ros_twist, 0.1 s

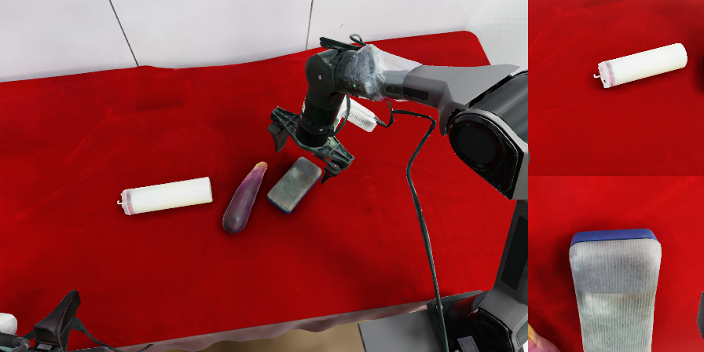R 321 -109 62, -12 12 -99, -74 -67 0, 100. L 100 276 251, 77 -25 -58, -27 -96 5, 100. Camera -4 15 715, 42 -6 -90, -15 -99 0

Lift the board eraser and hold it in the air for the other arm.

right_twist: {linear: {x: 0.000, y: 0.001, z: -0.058}, angular: {x: -0.02, y: 0.04, z: 0.00}}
right_gripper: {position: 0.100}
left_twist: {linear: {x: 0.000, y: 0.000, z: 0.000}, angular: {x: 0.00, y: 0.00, z: 0.00}}
left_gripper: {position: 0.100}
